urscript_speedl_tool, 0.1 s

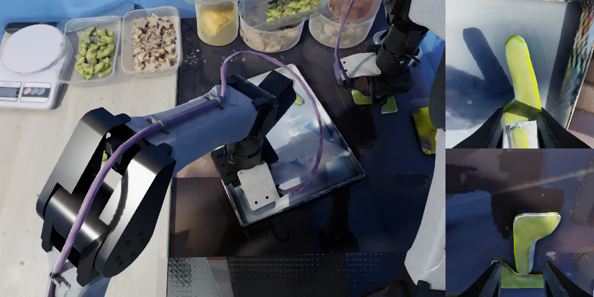R 288 667 475, 0 100 0, -2 0 100, 32. L 8 675 293, -1 100 -1, -91 -1 -43, 24. Camera 688, -4 88 46, 100 5 0

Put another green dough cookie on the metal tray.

speedl(in_tool([0.001, 0.003, 0.022, 0.00, 0.00, 0.00]), a=5) # right
rq_move(161) # right
speedl(in_tool([-0.001, 0.002, 0.020, 0.00, 0.00, 0.00]), a=5) # left
rq_move(216) # left
